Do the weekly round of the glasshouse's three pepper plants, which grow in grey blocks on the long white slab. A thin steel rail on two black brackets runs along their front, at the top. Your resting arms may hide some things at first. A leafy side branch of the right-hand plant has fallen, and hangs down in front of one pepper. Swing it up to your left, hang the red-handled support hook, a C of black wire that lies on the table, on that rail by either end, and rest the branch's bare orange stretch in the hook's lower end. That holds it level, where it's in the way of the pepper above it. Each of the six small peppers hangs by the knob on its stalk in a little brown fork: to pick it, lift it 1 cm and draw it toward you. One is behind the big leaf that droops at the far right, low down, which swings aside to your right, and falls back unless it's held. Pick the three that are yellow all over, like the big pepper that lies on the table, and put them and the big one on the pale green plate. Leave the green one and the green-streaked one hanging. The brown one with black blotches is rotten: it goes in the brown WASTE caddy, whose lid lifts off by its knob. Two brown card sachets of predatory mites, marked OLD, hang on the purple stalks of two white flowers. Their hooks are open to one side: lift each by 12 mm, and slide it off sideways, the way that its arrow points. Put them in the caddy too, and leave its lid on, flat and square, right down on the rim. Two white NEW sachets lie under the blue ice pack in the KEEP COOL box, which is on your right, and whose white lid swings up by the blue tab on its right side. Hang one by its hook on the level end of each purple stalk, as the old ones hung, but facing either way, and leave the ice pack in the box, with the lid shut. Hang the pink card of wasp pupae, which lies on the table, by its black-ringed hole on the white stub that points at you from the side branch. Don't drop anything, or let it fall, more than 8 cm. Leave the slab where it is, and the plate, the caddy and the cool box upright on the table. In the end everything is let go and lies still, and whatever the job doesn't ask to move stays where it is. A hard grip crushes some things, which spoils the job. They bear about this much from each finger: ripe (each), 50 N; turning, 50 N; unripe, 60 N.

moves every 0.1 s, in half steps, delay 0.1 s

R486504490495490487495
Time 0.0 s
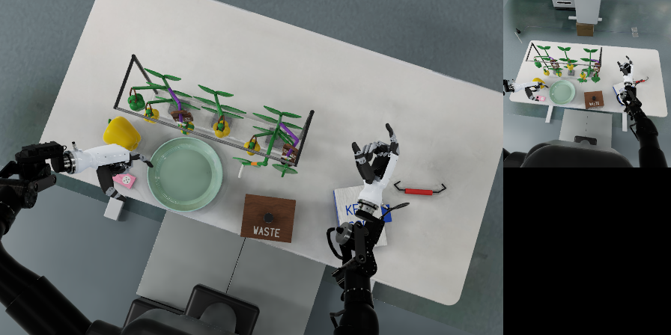C582 R572839314474441576578533553095e560822203 L433848287561547436557529577093e375769250

R474506479493480475495
R480508471492480469495
R481508470491480467500
R483506468493480467500
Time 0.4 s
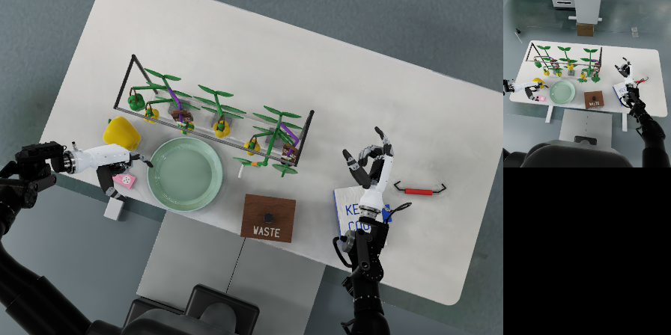C582 R565840310453451574575522562090e566821198 L433848287561547436557529577093e375769250

R484506465493482467500
R482506466493484467493
R482506466495484466493e533486467
R480504467495482466495e529486469
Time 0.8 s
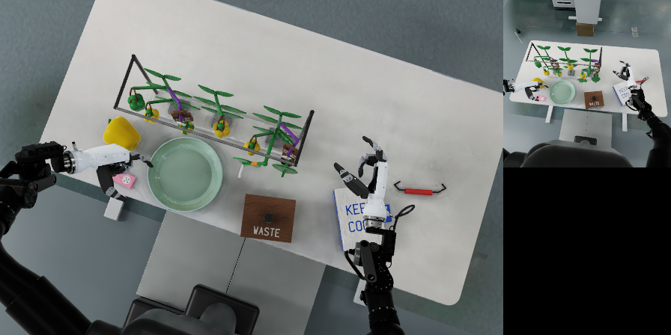C582 R560842303433469567569507572084e575817193 L433848287561547436557529577093e375769250

R480508467493484467500
R478508467495484466500
R477502470497482465500
R475502470497482465493
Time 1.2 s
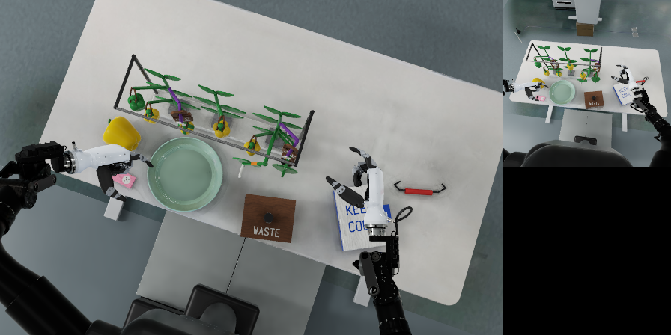C582 R554844296419490558559494580081e580812188 L433848287561547436557529577093e375769250

R475500470497482465493
R475500470495482466494
R476500472497482465500
R476500472497480465500
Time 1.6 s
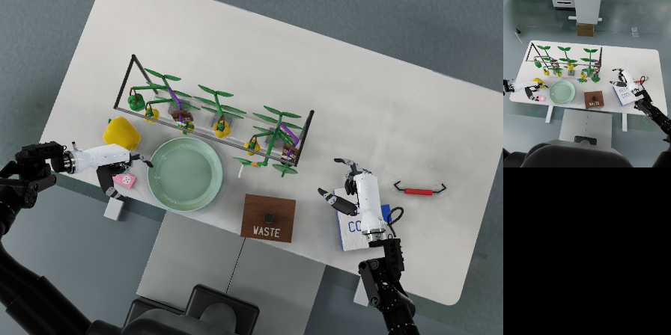C582 R547845290412514546544484588071e585805186 L433848287561547436557529577093e375769250

R474500473497480467500
R474498473497482467494
R474500473497482467494
R475500475499480466495
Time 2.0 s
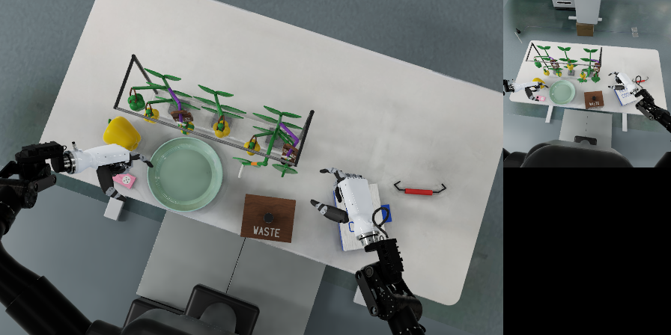C582 R541847283413537532526478594066e588797186 L433848287561547436557529577093e375769250

R474502473499480466500
R472502474497480467495
R473504476497480467500
R472504480499480466500
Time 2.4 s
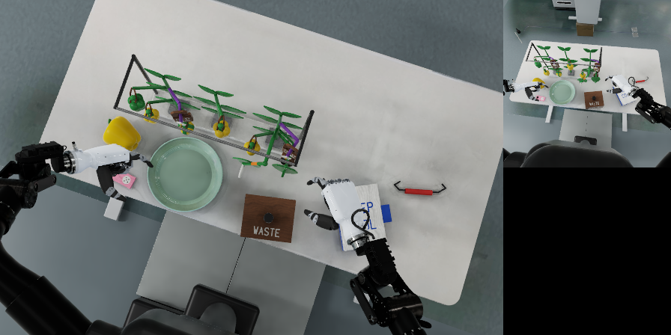C582 R535849277421559519505476597059e589791187 L433848287561547436557529577093e375769250

R468506479499480466500
R464508483499480466500
R461510484497478467500
R457512485497478467500
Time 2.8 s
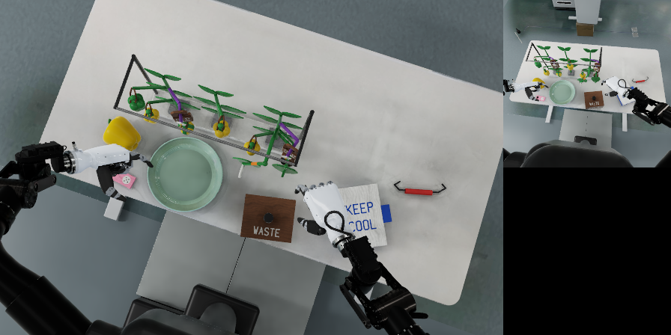C582 R529852273437577507486480597058e588786191 L433848287561547436557529577093e375769250

R455514486499478466500
R453516486497478467500
R454516490499480471500
R466508495500486481500
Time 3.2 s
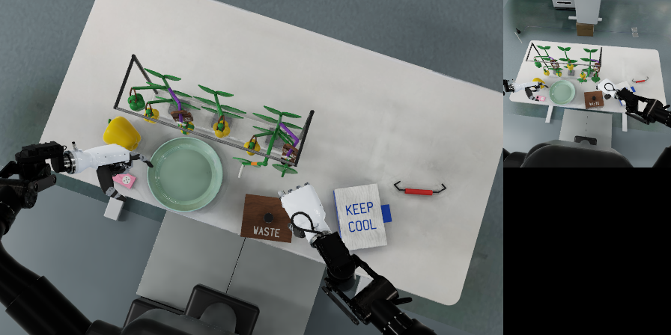C582 R522856270457590497468488594058e584782199 L433848287561547436557529577093e375769250

R474508492499490484500
R478510493500490481500
R475510494500488483500
R479508494500490487500
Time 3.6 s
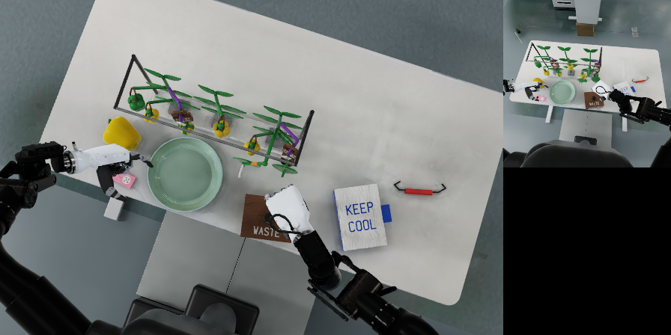C582 R517858268470595494459493591058e580781204 L433848287561547436557529577093e375769250

R488504496500494494500
R490504497499494492500
R490506497501494489500
R487504498501494489500
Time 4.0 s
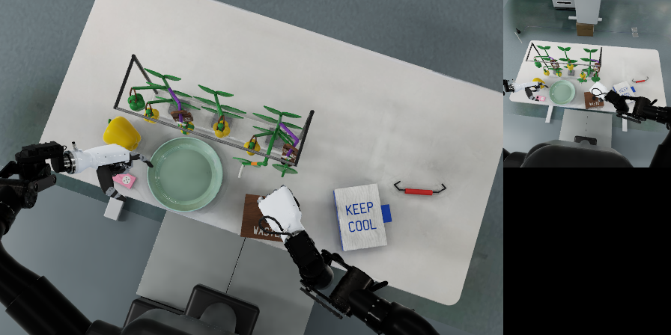C582 R514859268477597492455496589058e578781208 L433848287561547436557529577093e375769250

R488506496500494487500
R488504496501494491500
R490502497
hold
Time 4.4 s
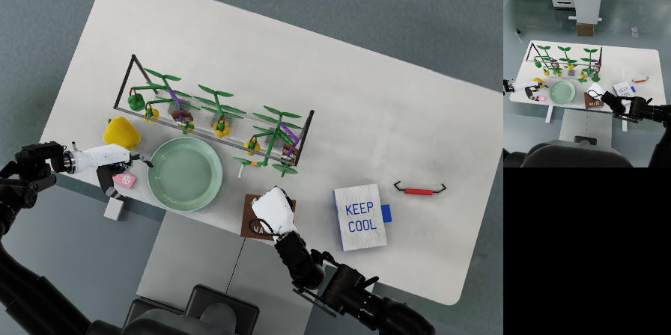C582 R512860267484598492451499587058e575780210 L433848287561547436557529577093e375769250

hold
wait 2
R500520500499500498492
R500540500499500498492
R499530496
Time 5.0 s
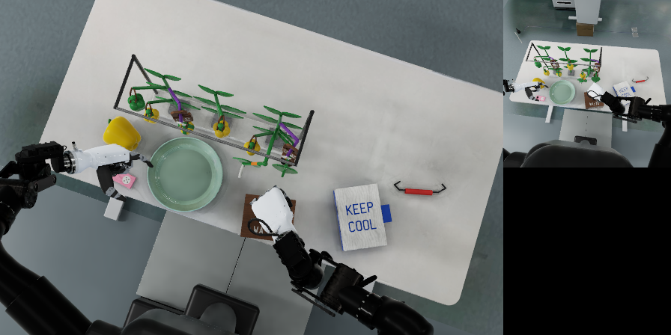C582 R512862267485599492451499587051e574781211 L433848287561547436557529577093e375769250

R497518497
R498514501
R500514500
R500508500
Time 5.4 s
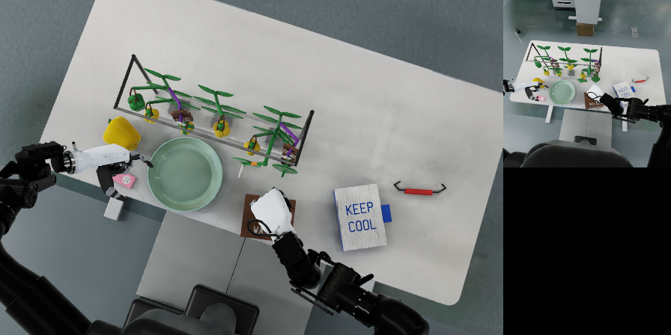C582 R512866267485599492451500587050e573784212 L433848287561547436557529577093e375769250

R497504499499500503461
R497502499499500503461
R500502500500500500490
R500500500500500500490
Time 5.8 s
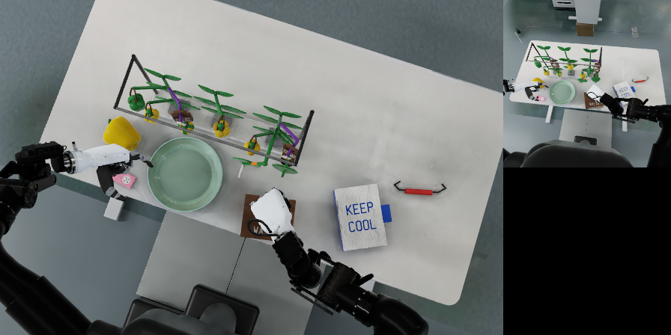C582 R512867267485598492451500587023e573784212 L433848287561547436557529577093e375769250

R500500500500500500490
R500486500
R500470500
R501460502
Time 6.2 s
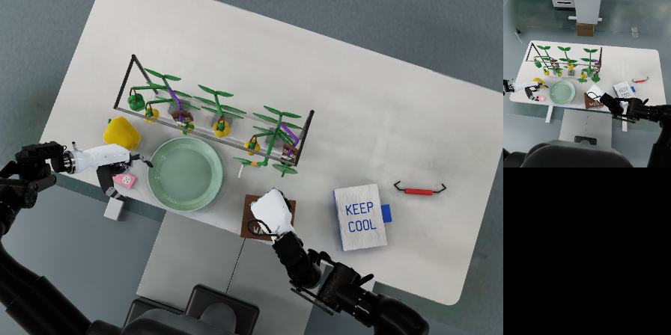C582 R512866266485598491451500587023e573784211 L433848287561547436557529577093e375769250

R503460503
R501476504
R501490502
hold
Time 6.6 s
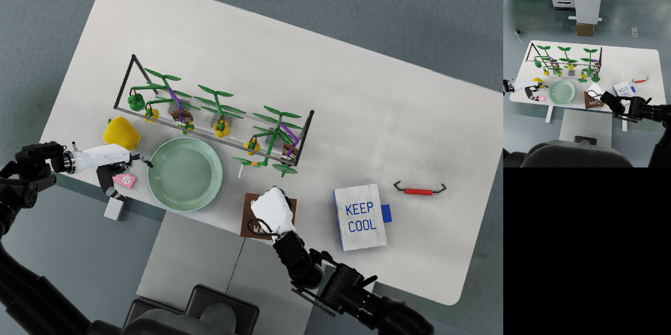C582 R512860267485598492451500587023e575780211 L433848287561547436557529577093e375769250

hold
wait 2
R530496496494510502490
R558496491489520504490
R571494492490524501490
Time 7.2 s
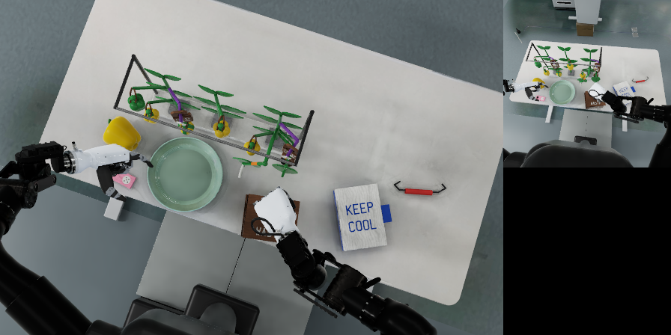C582 R516860266483598489455502589023e576779209 L433848287561547436557529577093e375769250

R571496491492524503490
R573498490495524504490
R576500487495526504490
R549500489496516501490
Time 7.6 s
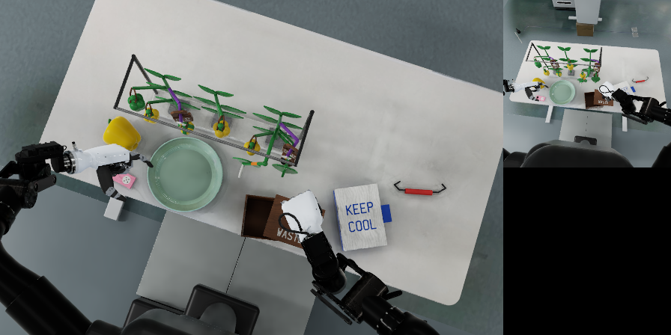C582 R530859264479597487471507595023e582777201 L433848287561547436557529577093e375769250

R549504489501516502490
R561510486501522502490
R574514483501526502490
R549508488501516502490
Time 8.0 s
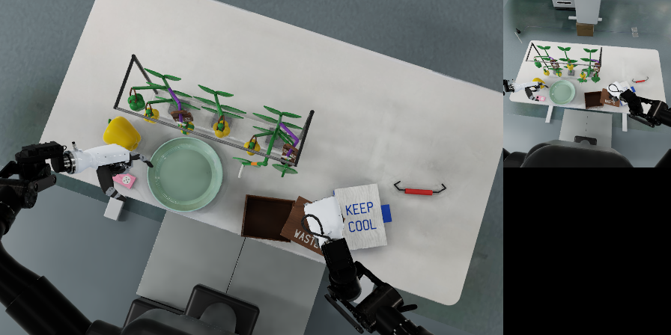C582 R542860261476597490484506599023e587777194 L433848287561547436557529577093e375769250

R550510485501518502490
R559512482501522502490
R573518477501526502490
R547512484501516502490
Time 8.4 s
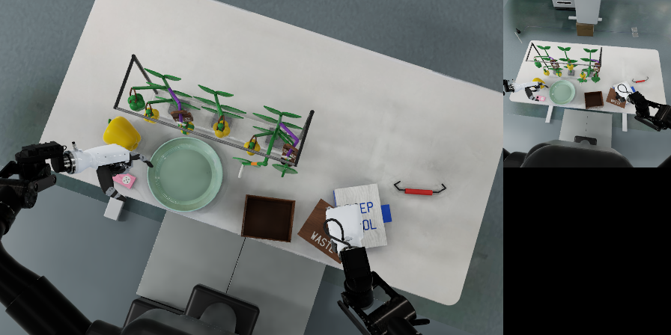C582 R553862259473596495499505600023e590777188 L433848287561547436557529577093e375769250

R549510481499516503490
R559508482501522502490
R573512479499526503490
R549510483499516503490
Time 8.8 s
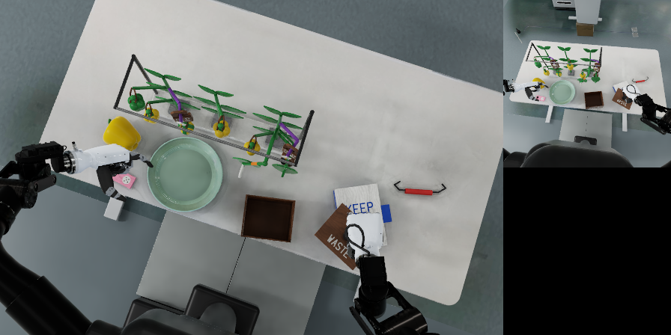C582 R564864255471596499512505599023e592777181 L433848287561547436557529577093e375769250

R552506484498516501490
R561506481499520503490
R573506479498524501490
R550506485498516501490
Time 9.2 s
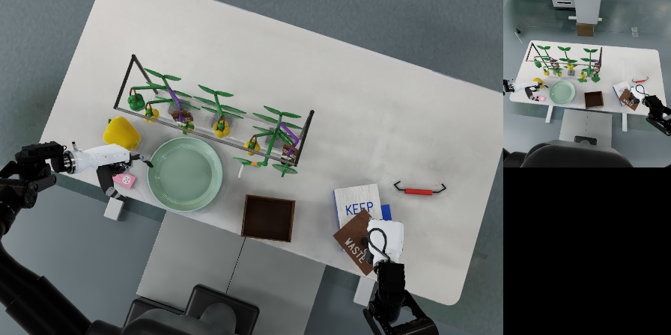C582 R576865252470595502526506596023e593777176 L433848287561547436557529577093e375769250

R549504488498514501490
R560506484496518501490
R574506481497522499490
R549504488498514501490
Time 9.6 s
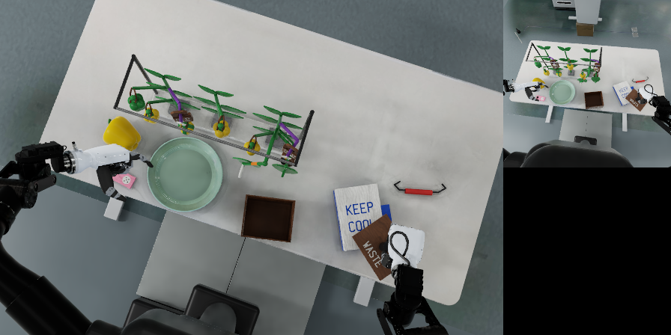C582 R587866249469595504537509592023e594776173 L433848287561547436557529577093e375769250

R549506488499514498490
R561512486499520496490
R572516482499524496490
R547510488499514498490
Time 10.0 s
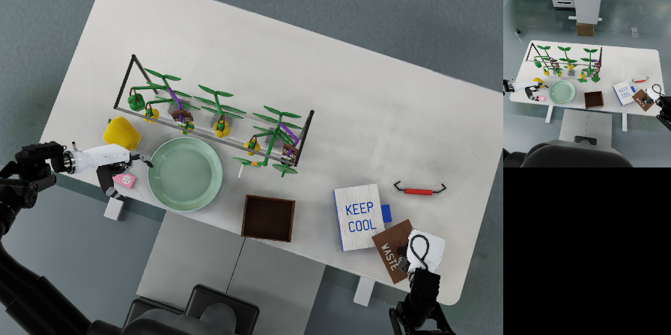C582 R599868246471596507549509587023e594777171 L433848287561547436557529577093e375769250

R544516487500514494490
R556524483499518492490
R559528480499518492490
R542520486500514494490
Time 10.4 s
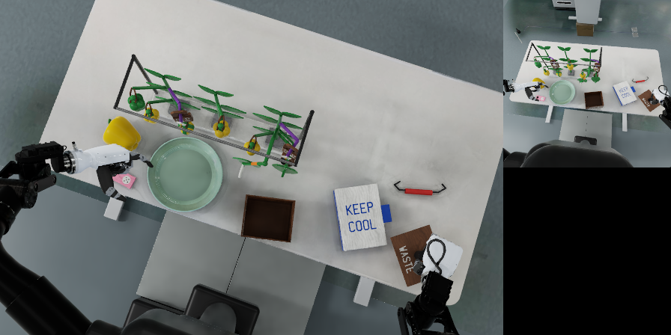C582 R610871243477597510560506580023e594778171 L433848287561547436557529577093e375769250

R531520485498512494490
R530520488498510494490
R525520487500508494490
R520516491501506496490
